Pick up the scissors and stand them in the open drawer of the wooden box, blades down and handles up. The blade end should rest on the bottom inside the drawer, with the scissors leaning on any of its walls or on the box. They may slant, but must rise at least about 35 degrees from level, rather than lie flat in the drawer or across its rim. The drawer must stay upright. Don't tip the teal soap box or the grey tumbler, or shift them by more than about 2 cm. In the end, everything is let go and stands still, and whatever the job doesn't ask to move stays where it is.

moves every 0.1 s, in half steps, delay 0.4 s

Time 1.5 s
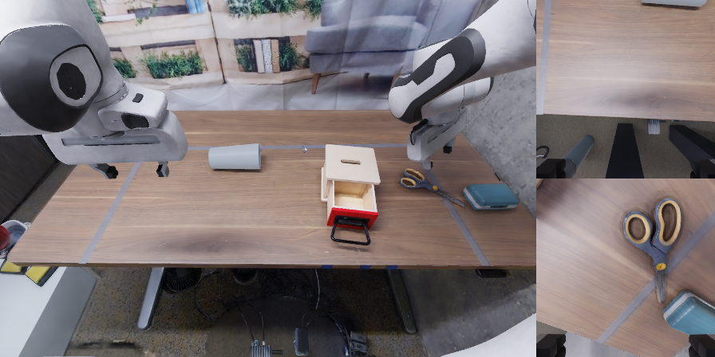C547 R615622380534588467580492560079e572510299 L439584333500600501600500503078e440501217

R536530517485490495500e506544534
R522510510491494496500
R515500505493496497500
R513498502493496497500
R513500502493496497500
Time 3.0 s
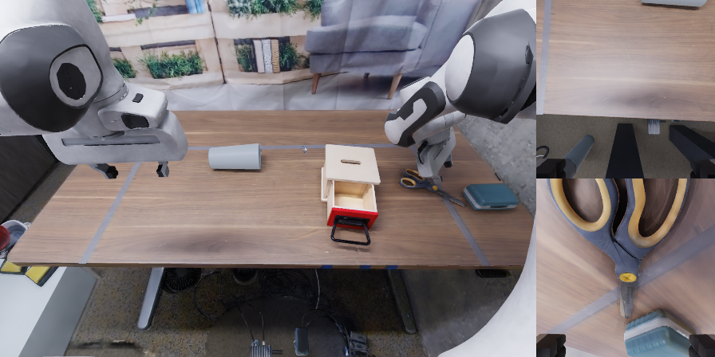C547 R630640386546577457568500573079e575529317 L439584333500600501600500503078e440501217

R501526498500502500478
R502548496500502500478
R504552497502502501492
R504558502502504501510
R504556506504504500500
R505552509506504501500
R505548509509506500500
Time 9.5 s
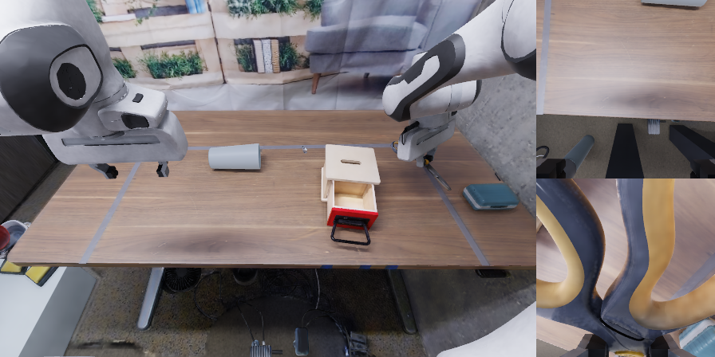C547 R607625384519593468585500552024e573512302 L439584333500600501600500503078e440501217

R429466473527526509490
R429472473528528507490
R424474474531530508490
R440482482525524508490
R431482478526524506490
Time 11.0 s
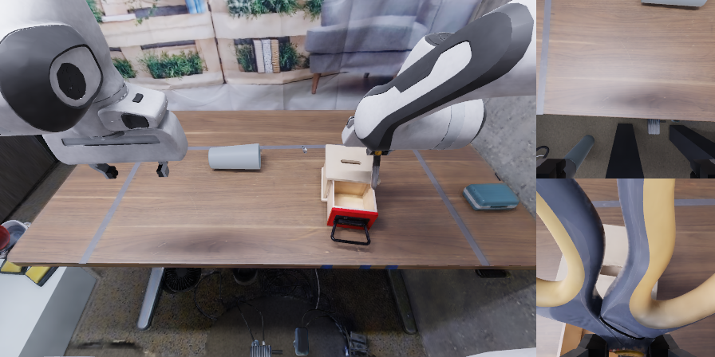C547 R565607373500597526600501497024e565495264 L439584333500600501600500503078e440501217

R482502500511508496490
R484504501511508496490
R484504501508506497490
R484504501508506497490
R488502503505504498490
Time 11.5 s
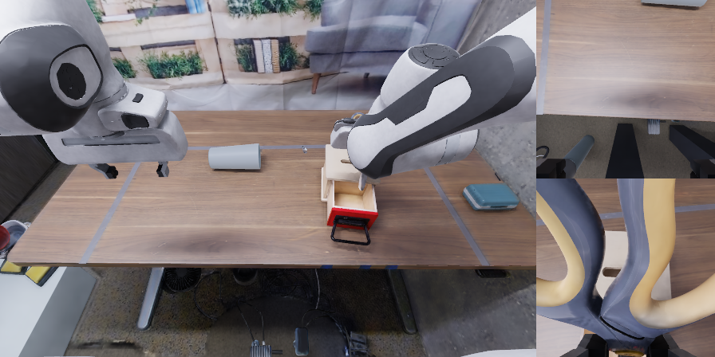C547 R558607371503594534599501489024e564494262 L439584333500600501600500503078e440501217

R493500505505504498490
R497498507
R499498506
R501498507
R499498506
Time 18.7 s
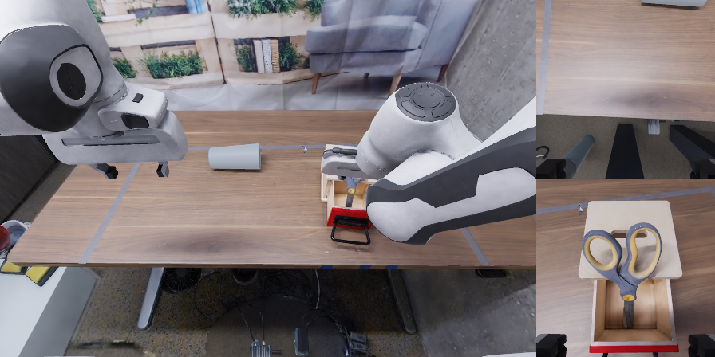C547 R552612355506592538599501484078e565494252 L439584333500600501600500503078e440501217

hold
hold
hold
hold
hold
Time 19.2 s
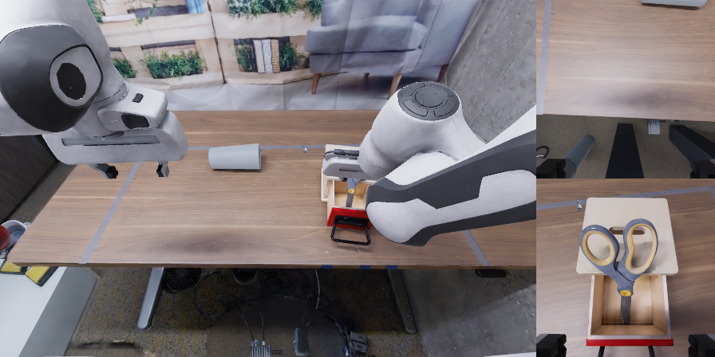C547 R553611354506592538599500485078e565494250 L439584333500600501600500503078e440501217

hold
hold
hold
hold
hold
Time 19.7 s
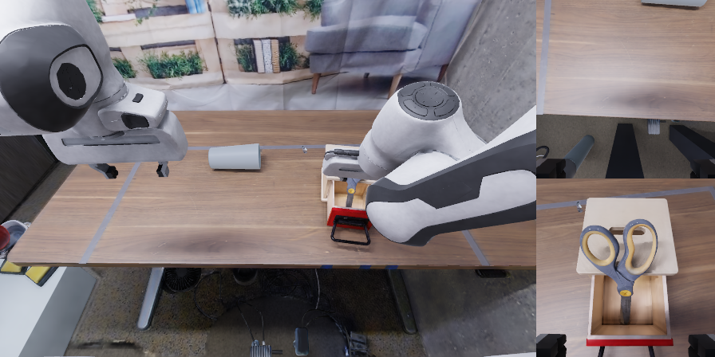C547 R553611354506592538599500485078e565494250 L439584333500600501600500503078e440501217

hold
hold
hold
hold
hold
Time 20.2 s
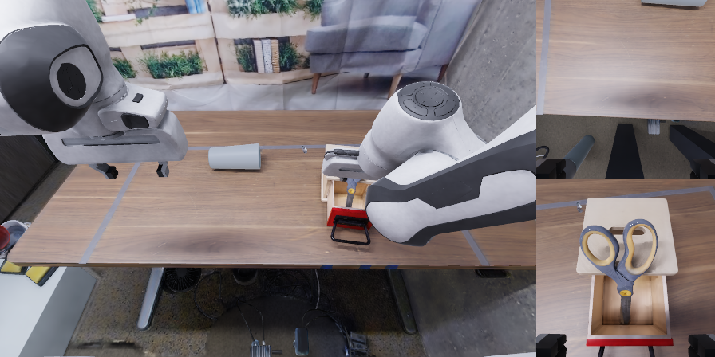C547 R553611354506592538599500485078e565494250 L439584333500600501600500503078e440501217

done
